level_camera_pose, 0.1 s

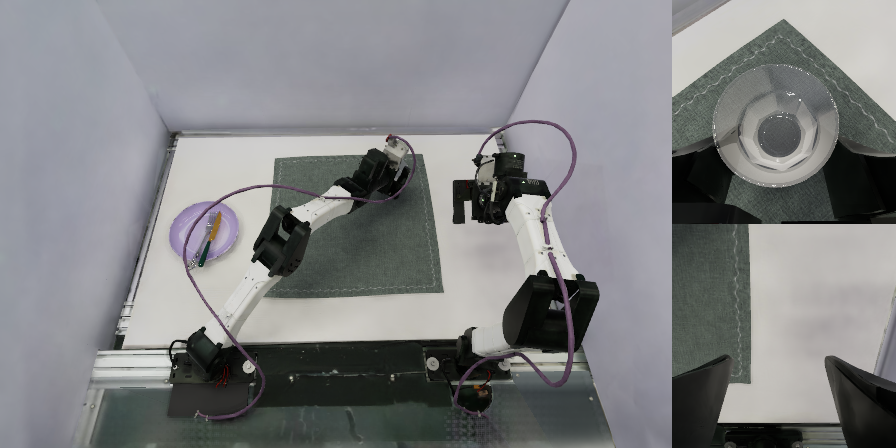R 353 797 493, -1 87 49, 100 0 3, 91. L 169 908 699, 58 44 69, 77 -1 -64, 77. Camera 957, 0 86 51, 100 0 0
R588699373499587549600500503091 L542727425558544569577499436077

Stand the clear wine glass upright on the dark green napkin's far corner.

L546727424560541569575499434069
